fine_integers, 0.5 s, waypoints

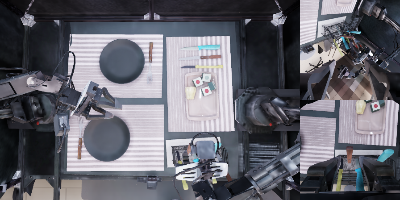R -147 -145 218, 38 3 -92, 8 -100 0, 39. L -9 109 314, -39 -82 -43, 39 -57 73, 55. Camera -9 -6 863, 6 2 -100, 1 -100 -1
-14658,-14527,21829,-30614,-1174,-6080,3937,-877,10910,31448,20716,1988,-6805,5509

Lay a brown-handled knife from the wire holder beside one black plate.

-13260,-14318,18429,-30601,-1171,-6107,3928,-867,10922,31449,20717,1994,-6847,5424
